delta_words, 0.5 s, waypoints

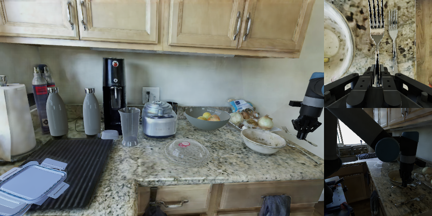R 702 326 706, -2 100 0, 100 2 -1, 9. Camera 431, 1 29 96, 100 -5 0

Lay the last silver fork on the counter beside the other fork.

R right 16 down 80 near 2 tipaway 4 ccw 5 tipright 1 close 8
